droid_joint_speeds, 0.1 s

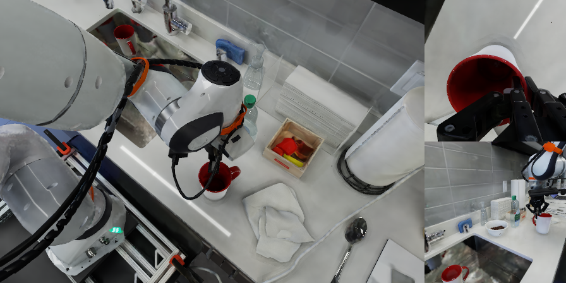R joints -3 -15 -24 -163 -19 146 44, 308 -155 106, -7 -5 -100, 82 56 -9, 9. Camera 82 -335 822, 34 29 -90, 66 -75 1

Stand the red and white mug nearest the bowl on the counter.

[-0.01, 0.01, 0.00, -0.01, 0.00, 0.01, 0.00, 1.00]
